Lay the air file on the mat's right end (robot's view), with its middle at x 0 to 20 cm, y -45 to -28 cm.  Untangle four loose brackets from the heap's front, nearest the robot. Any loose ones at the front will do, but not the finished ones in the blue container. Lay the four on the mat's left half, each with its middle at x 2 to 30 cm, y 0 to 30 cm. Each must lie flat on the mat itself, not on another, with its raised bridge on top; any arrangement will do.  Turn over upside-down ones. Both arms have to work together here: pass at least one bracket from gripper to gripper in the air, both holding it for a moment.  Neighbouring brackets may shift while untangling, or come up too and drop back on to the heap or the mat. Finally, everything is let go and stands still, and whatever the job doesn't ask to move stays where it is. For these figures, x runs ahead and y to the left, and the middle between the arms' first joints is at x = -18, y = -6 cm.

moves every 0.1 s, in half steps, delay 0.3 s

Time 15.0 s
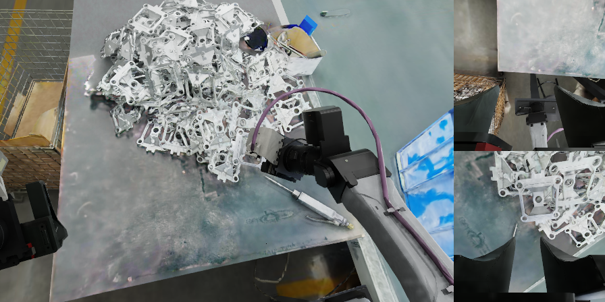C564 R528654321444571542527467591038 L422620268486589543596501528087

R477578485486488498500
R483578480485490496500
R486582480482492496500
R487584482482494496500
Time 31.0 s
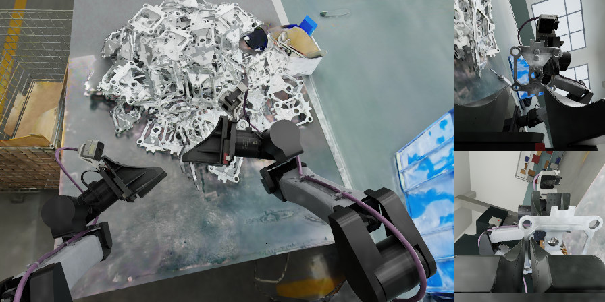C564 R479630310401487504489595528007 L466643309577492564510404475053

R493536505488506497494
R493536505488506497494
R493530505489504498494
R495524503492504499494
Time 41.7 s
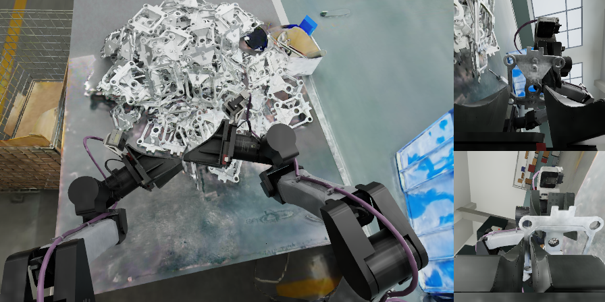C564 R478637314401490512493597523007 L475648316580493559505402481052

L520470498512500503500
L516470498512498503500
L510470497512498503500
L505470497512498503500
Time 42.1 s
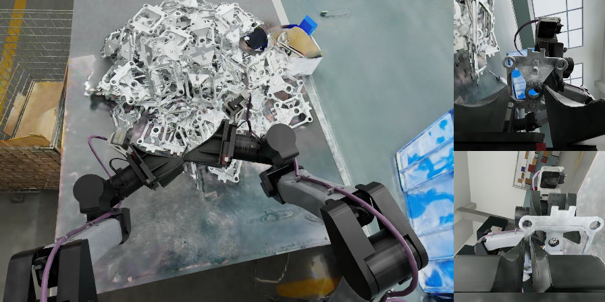C564 R478637314401490512493597523007 L478648316580494559506402481052

L504470495511500505500
L504470495510500503500
L504470495512500503460
L504468495512500503460
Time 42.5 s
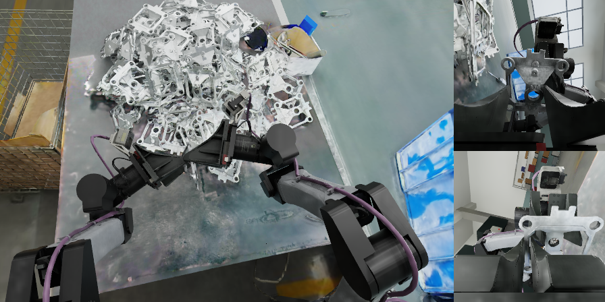C564 R478637314401490512493597523007 L479648317580493560506402481052

R502494499 L504474495510500503464
R502490499 L504480495508500501474
R500490497 L504480495508500501474
R500490497 L504480495508500501474
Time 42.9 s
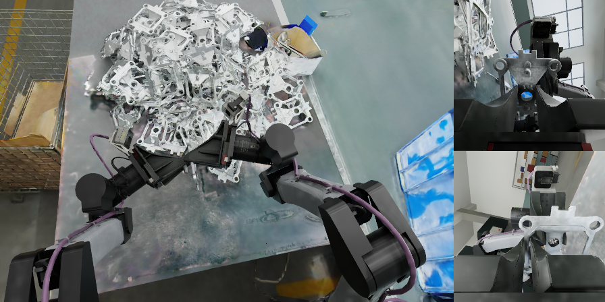C564 R478638314401491512494598521007 L479647317580493560506402480027

R502490499 L504480495508500501490
R502490499 L504480495508500501490
R500490497 L502480496508500501490
R500490497 L504480495508500501490
R500490497 L504480495507500503490
R502490499 L504482495507500503490
R502492499 L504480495507500503490
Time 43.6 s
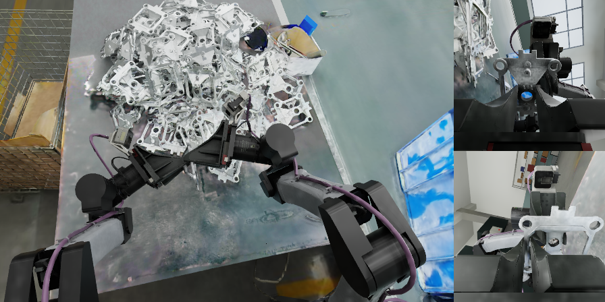C564 R478638314401491512493597521007 L479647317580493560507402479027

R502492499 L504480495507500503490
R500490497 L504480495507500503490
R500490497 L504482495507500503490
R500490497 L504480495507500503490
R502492499 L504482495507500503490
R502492499 L504482495507500503490
R500494497 L504484495507500503490
R500494497 L504484495507500503490
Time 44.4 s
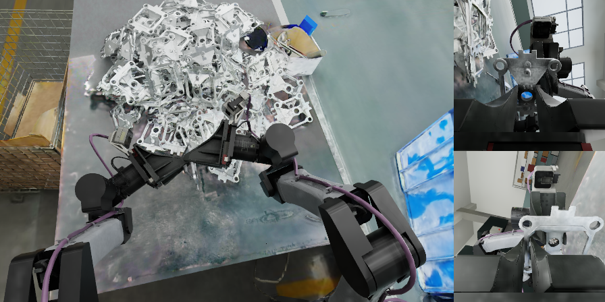C564 R478638314401490512493597522007 L479647317580493560507402479027

R500494497 L504484495506500501490
R500494497 L504484495506500501490
R500494497 L504484495506500501490
R502494499 L504484495506500501490
R500494497 L504484495506500501490
R502494499 L502484496506502501490
R502494499 L503486498506502501490
L503488498
L503488498
L503488498
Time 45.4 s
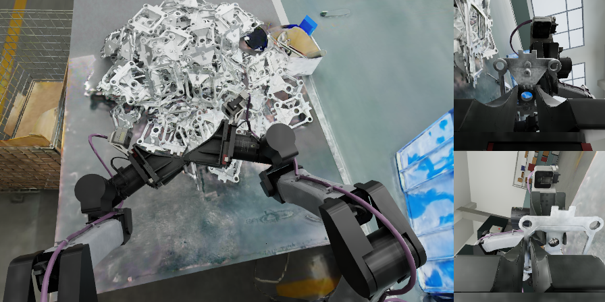C564 R478637314401490512493597522007 L479646317580493560507403479027

R502498499500502500519 L503488498
R502498499500502500519 L503490498
R501500502500502500515 L502492499
hold
L497504502
L497504502
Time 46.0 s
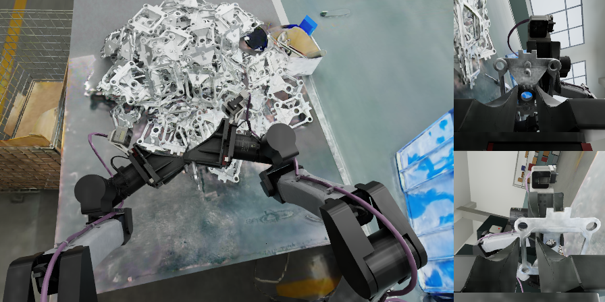C564 R478637314401490511493597523025 L480644316580491559507403476027

R530502508 L497504502
R559504514 L497504502
R553504509 L497502502
R558514503497496495500 L497502502
R565522498500492493500 L497504502
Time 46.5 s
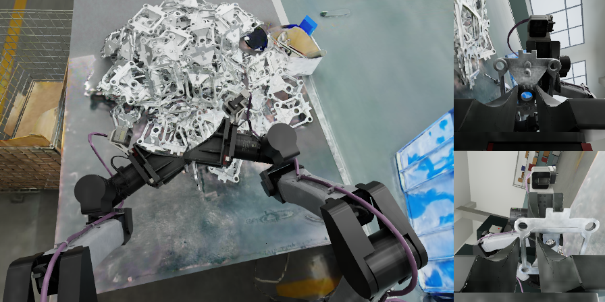C564 R480636315401489512492597524025 L480644316580491559507403476027

R559522493500492493500 L497502502
R549528497511492487500 L473514500496500515490
R537534496523490481500 L450522496492500530490
R530536498538490478500 L434522493500500544490
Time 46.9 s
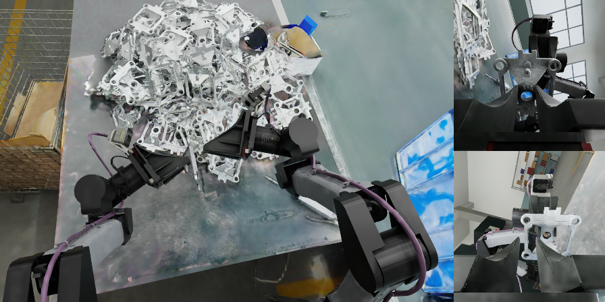C564 R491635319402489514493596527025 L480644316580491559507403476027

R527526503553490477500 L422508494517504554490
R524514510564490479500 L423506496529508561490
R524512513571490479500 L424510497533512563490
R525512514574488479500 L421514500531512564490
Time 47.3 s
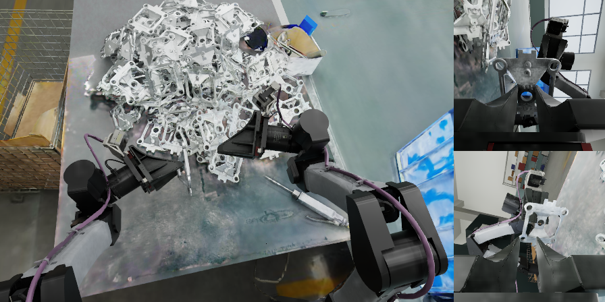C564 R497641321401498512502596529025 L473651315579512560517401498027

R526514519576488480500 L419518504531512564490
R525514521579488480500 L413522508528510566490
R523512523580488482500 L411532510521510564490
R525512524578488481505 L409544511513508562490
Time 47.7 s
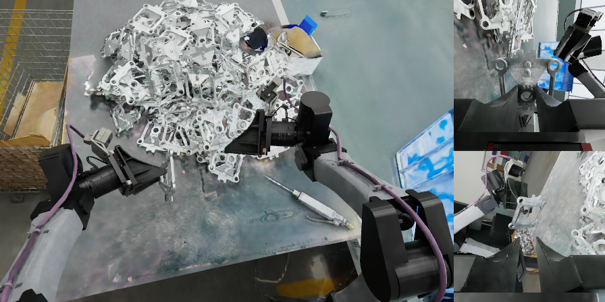C564 R501645323401510510513588546025 L463654311576534555540408500027

R524512527575490481505 L408556509505508558490
R525516531574492479500 L407562505496506557490
R524520534570492477500 L406562503493504556490
R526520533567492477500 L405560501492504555490
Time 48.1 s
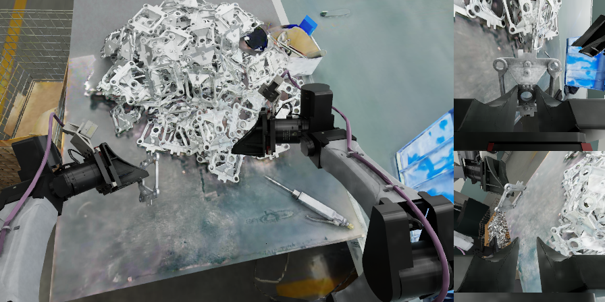C564 R506648326402519509520567572029 L450655310564554555568427493027

R526522536564494476500 L406558499488502553490
R527524535561494476500 L406560496486502552490
R528524532556494475500 L405560494486500552490
R528522532554494476500 L405558491484500550490
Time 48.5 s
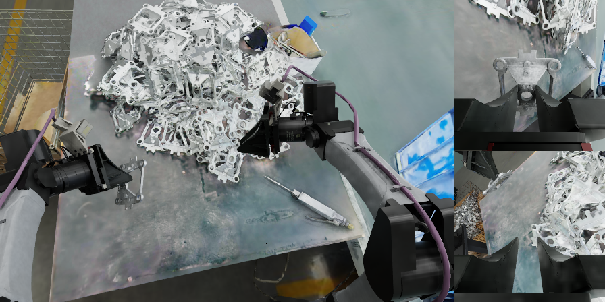C564 R509651329404527512523544587029 L439660310549569553584446493027

R527520530554494476500 L404558490482500550490
R527520527554494476500 L403558488482500550490
R529522523551494476500 L404560485480500551490
R530530518549494475500 L415578487481498543490
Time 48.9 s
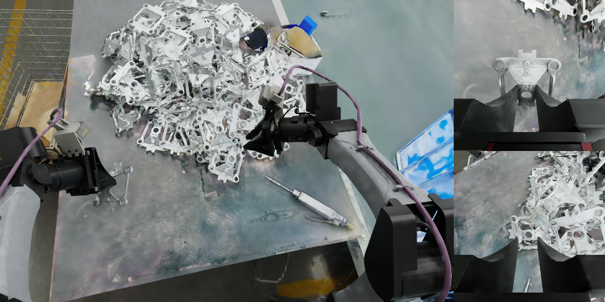C564 R514655334408535519524513596029 L426665309526583549596473494027

R529540513543496474500 L426596489484498536490
R520552515537496476505 L453616479480498520490
R512558516532496480505 L475630469477498506490
R498564514517498486500 L485620472481500501490
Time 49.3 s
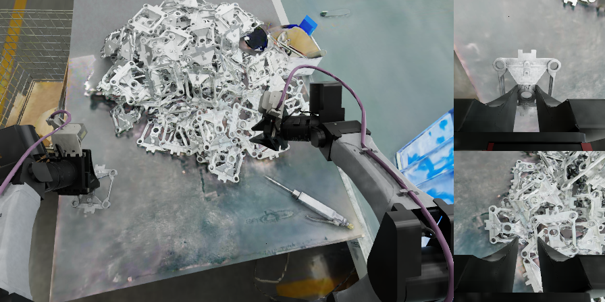C564 R517655339412539526522486596029 L415669310507587549600495495027

R489572508503498490500 L491604474483500497490
R486570498492498496500 L493592476485500496490
R487568485485498496500 L494590477485500496490
R492558481484498499500 L494576475485498496490
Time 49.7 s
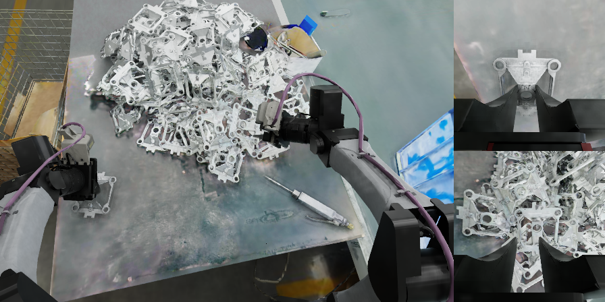C564 R519657345415540535520463591034 L411681310500589546600502495027

R492550481486496498500 L496562473485498496490
R490550480486496498500 L495550476488498497490
R490550480486496498500 L495546479488498497490
R490550480484496499500 L495536479488498497490
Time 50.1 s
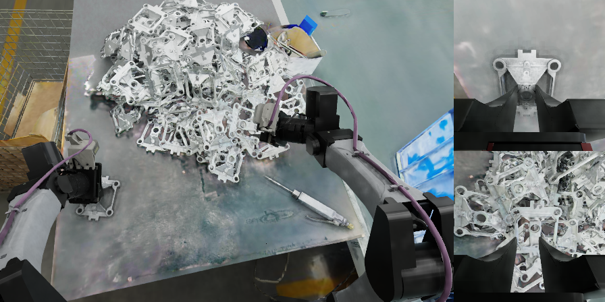C564 R519660346416541536520462590034 L411688309500589545600502495027

R490550480484496499500 L495526479488498497490
R490550480484496499500 L495526479488498497520
R490550480484496499500 L493526480488498497520
R490550480484496499500 L494526482490498497517
R490550480484496499500 L492524486492498499500
R494544482487498499500 L492524486490498497500
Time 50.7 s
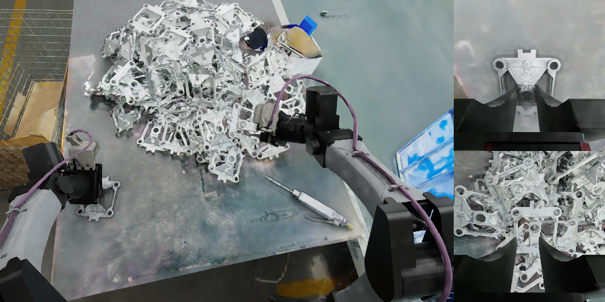C564 R519660346416541536520461590034 L411688308500590544600502495045

R497528485493498500500 L492524486492498499500
R498510494 L492524486493500497500
L492496486490500497500
L492468486490500497500
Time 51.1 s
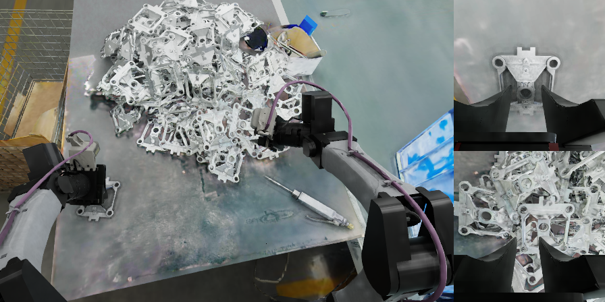C564 R518665344416543533519466592034 L411688308500590544600502495045

L489444495
L485434506
L485438503
L486458500
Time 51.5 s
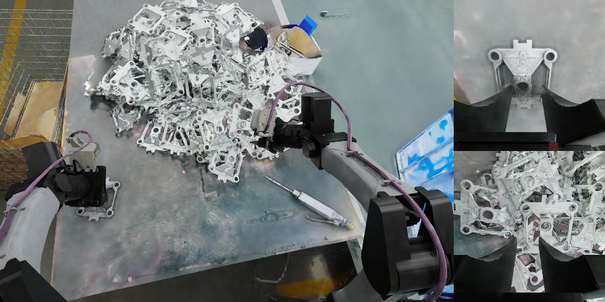C564 R518666344416543533519467592034 L412686306502592539600500495045

L487468499
L488474497
L489472498
L487472499
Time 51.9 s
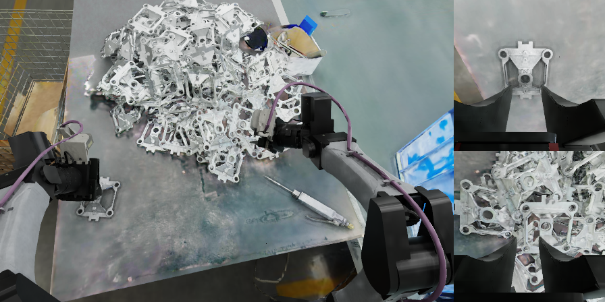C564 R518666344416543533519467592034 L412678307502592540600500495045

L489474498
L488474497
L488474497
L489474498
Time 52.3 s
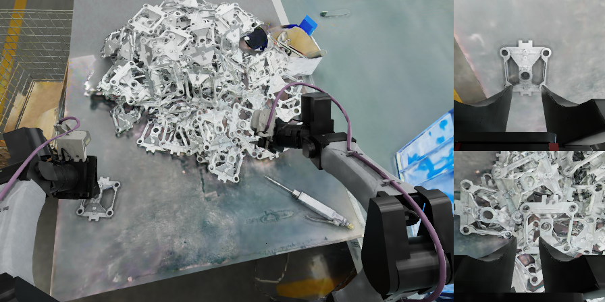C564 R518666344416543532519467592034 L412674307502592540600500495045

L487480499
L489486498
L489492495
L489494495
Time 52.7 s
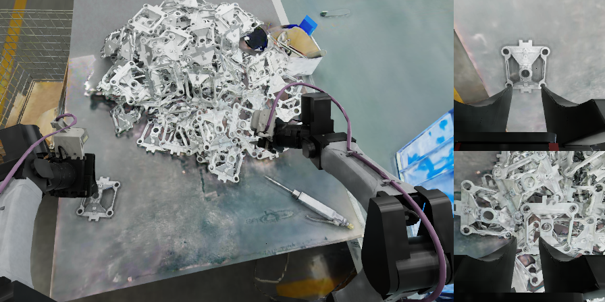C564 R518666344416543532518467593034 L412672307502592540600500495045

L489494495
L489494495
L489494495
L489494495
L490494497
L493498497
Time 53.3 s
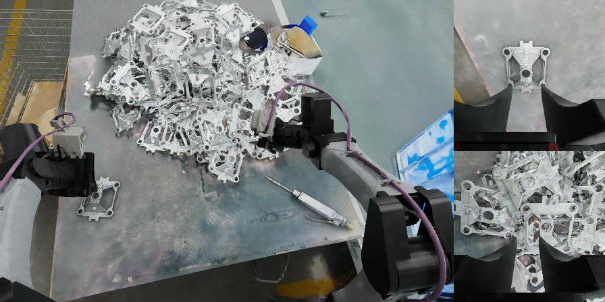C564 R518666344416543532518467593034 L411671307502592540600500495045

hold
hold
hold
R492510503
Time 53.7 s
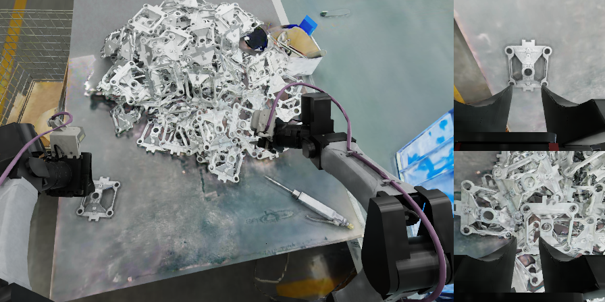C564 R518666344416543532518467593034 L410670307501592540600501495045

R486520508
R480530510
R480534510494502499500
R484534512494504499500
R485532513494504499500
R487532517494506499500
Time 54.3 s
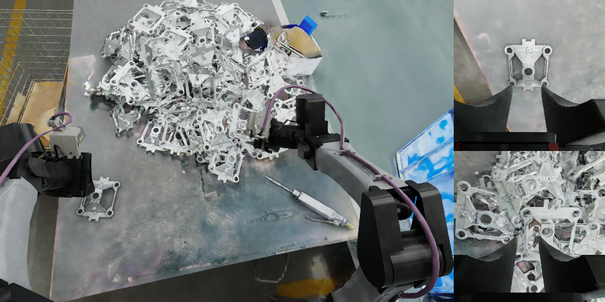C564 R514669345415542531517465592034 L410670307501592540600501495045

R486532518496506498500
R492518516496506498500
R499506513498506497500
R503494515500506497500
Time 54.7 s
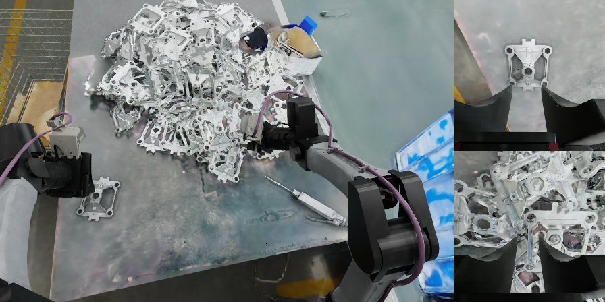C564 R511675346414542530516467593034 L410670307501592540600501495045

R504490517502506499500
R503490515502506499466
R503490515502506499466
R504492512500506497486
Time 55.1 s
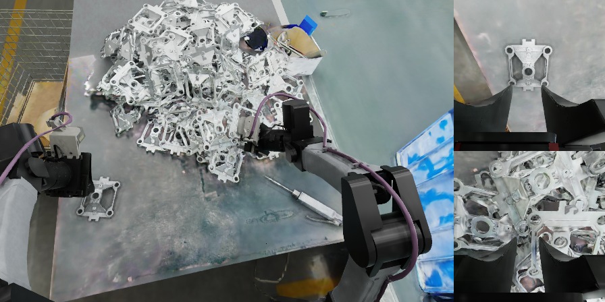C564 R510677346414542529516469594034 L410670307501592540600501495045

R503492510500504497494
R504492512502504499494
R504492512502504499494
R511480505
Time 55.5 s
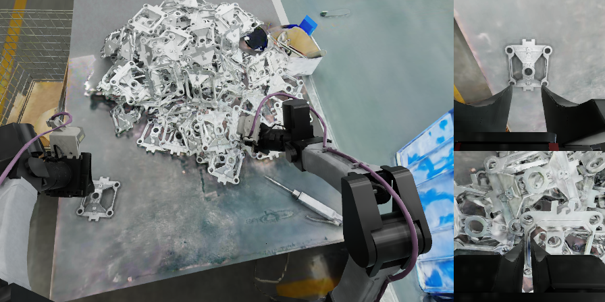C564 R510677346414542530517468593007 L410670307501592540600501495045

R517470500
R525456494
R530440491504504499494
R532418490510504500494
R533404491513502501494
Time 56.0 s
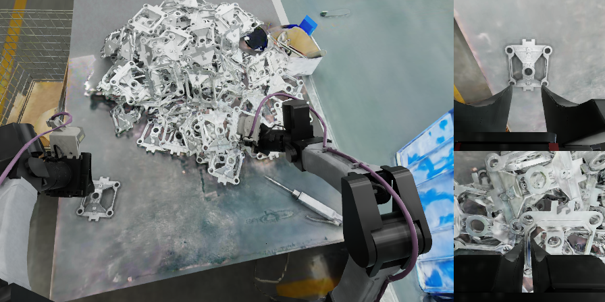C564 R510678345415544529517471594007 L410670307501592540600501495045

R533396488513502501494
R531392488514500502494
R530384491517500503494
R528376495518500504494
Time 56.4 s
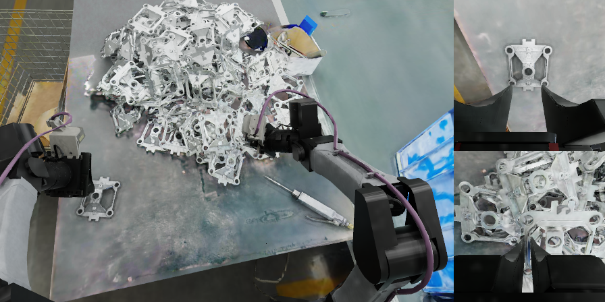C564 R514672341416546528517474595007 L410670307501592540600501495045

R520392508522500504494
R512410516523500505494
R507432517520500503494
R507442517517500503494
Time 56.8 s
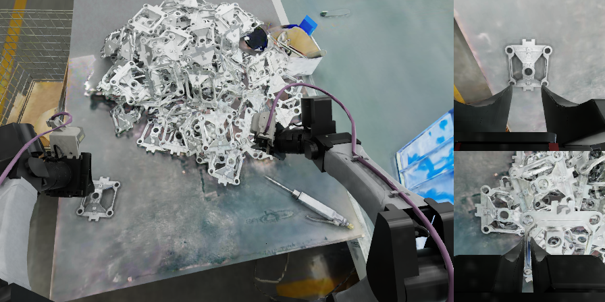C564 R518664336416547527518477596007 L410670307501592540600501495045

R507442517517500503494
R507442517516500501494
R509442516516500501494
R508442519517502503494
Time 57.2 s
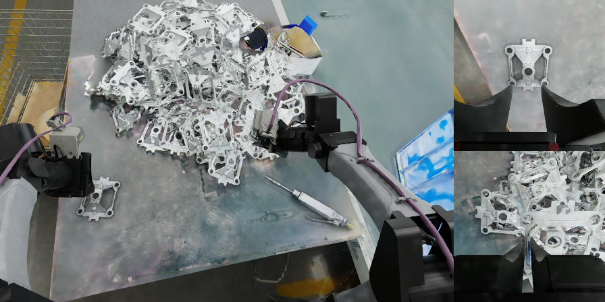C564 R518661336416546528517474595007 L410670307501592540600501495045

R508442519517502503494
R508442519517502503494
R508442519517502503494
R508442519517502503494
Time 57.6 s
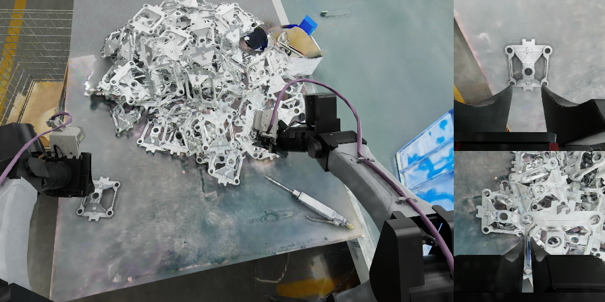C564 R518661336416546527517475595007 L410670307501592540600501495045

R508442519517502503494
R508442519517502503494
R506448515514500502494
R503462510510500503494
R500486503
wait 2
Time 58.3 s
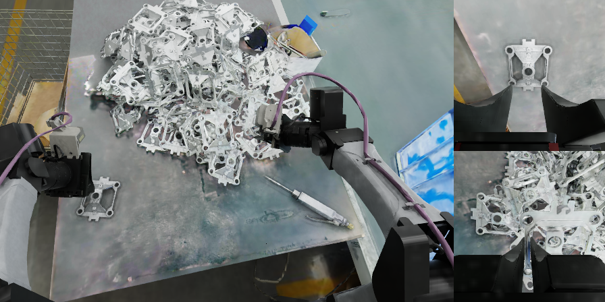C564 R519655338415543531518469593007 L410670307501592540600501495045

hold
R489494488486502508494 L520490498506500484500
R479488478473504517494 L539480497508500467500
R469482470463504524494 L558472495512500455500
R463476465457506529494 L569462500517498448500
R458472461455506530494 L577452504519498444500
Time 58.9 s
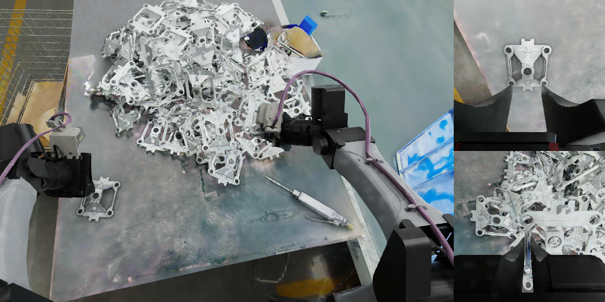C564 R518654338415542531519470594007 L411670306504592540600498495045

R454474457450504530494 L582450498518500443500
R455482451448504530494 L584454494516500440500
R456490448445504530494 L586458490515500438500
R457498443440504530494 L587462484513500436500
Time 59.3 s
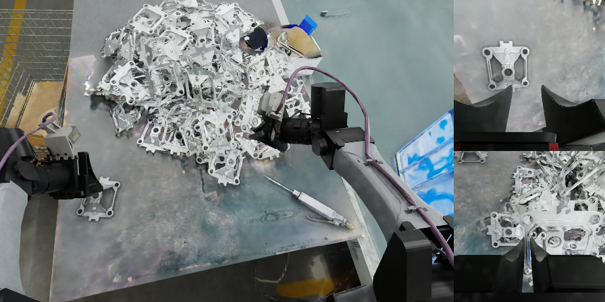C564 R514650335411535527525489596007 L419666306524586545597476495045

R457502440438502530494 L586460486513500436500
R460504440434502528494 L585456488513502436500
R460504440434502528494 L584454487513502436500
R459502443434504528494 L584454487513502436505
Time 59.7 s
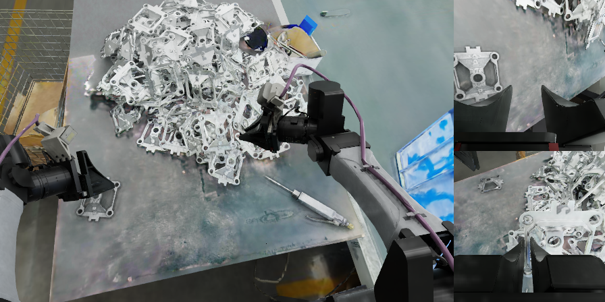C564 R508644331406525524527510596007 L429661306545573552587451493045

R461502442431504527494 L583454482511502436505
R462504444428504527494 L585452478508504433500
R463504445427504525494 L587450474506504432500
R463506448427504525494 L590450470502506430500
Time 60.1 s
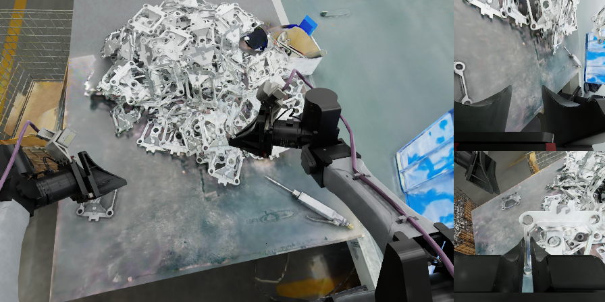C564 R502641326403514521524533591007 L439656307562553558571431487048

R464504452429506524494 L593450465495508427500
R464504460429508524494 L596456459485512424500
R463504465429510524494 L593466451474514418500
R465504471429512524494 L594478453459516419500
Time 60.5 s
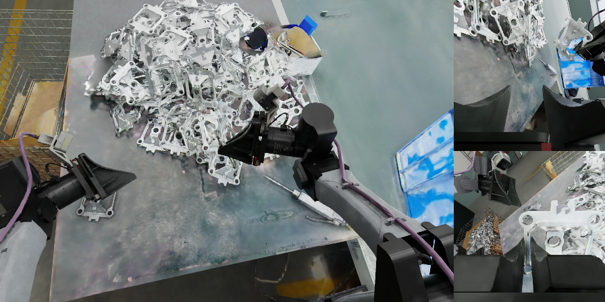C564 R496638318402503517516557581007 L447649309571526566555421473050

R468510479432514522494 L589492463453514423500
R476516490443514516494 L573516475444512432500
R478516493447514516494 L555526490443506447500
R479516495452514515494 L540520504457500467500
